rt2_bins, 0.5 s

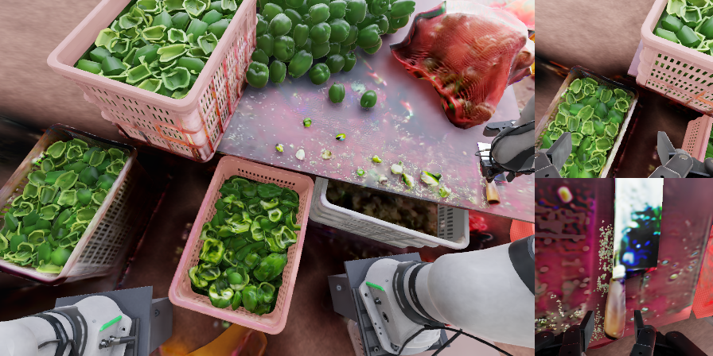R 264 -820 69, -28 -38 -88, -20 -88 44, 47. L 346 442 399, 48 1 -88, 1 -100 -1, 89. Camera 87 -8 702, 36 -10 -93, -12 -99 6

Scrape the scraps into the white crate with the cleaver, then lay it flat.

0 127 128 127 127 129 128 123 128 128 128 128 128 128 0
